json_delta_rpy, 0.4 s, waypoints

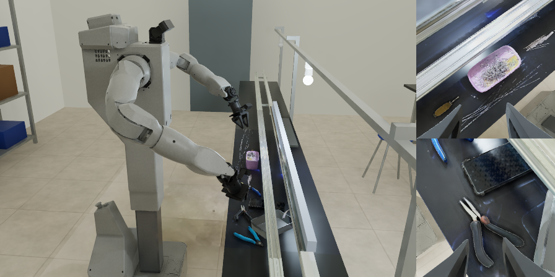R 519 -387 91, 33 48 -81, 82 -58 0, 36. L 536 258 214, 45 -38 -81, -64 -77 0, 46. Base. Head 0 57. Camera 489 -1790 880, -8 94 -34, 100 8 0

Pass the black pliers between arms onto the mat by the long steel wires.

{"right": {"position": {"x": -5.3, "y": 1.9, "z": -27.4}, "rotation": {"roll": 0.6, "pitch": -0.9, "yaw": 7.4}, "grip": 0.34}, "left": {"position": {"x": -0.9, "y": -12.8, "z": -13.2}, "rotation": {"roll": -0.9, "pitch": -2.0, "yaw": -4.5}, "grip": 0.50}, "base": {"forward": -0.1, "left": 0.0, "turn_left": 0.0}}
